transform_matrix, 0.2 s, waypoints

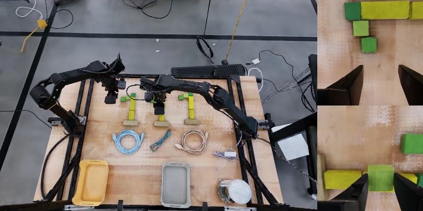R 153 15 56, 0 10 -100, 100 5 1, 27. L 190 247 98, -1 -14 -99, -100 -1 1, 37. Camera -298 11 1043, 41 0 -91, 2 -100 1
right matrix: -0.049 0.999 0.004 0.153 0.994 0.049 0.095 0.015 0.095 0.008 -0.995 0.056; gripper: 0.027
left matrix: 0.008 -1.000 -0.013 0.190 -0.991 -0.007 -0.136 0.247 0.136 0.014 -0.991 0.098; gripper: 0.037

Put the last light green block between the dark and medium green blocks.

right matrix: -0.023 1.000 0.009 0.188 0.995 0.022 0.102 0.007 0.102 0.011 -0.995 0.049; gripper: 0.013
left matrix: 0.008 -1.000 -0.013 0.190 -0.991 -0.006 -0.136 0.247 0.135 0.014 -0.991 0.098; gripper: 0.036
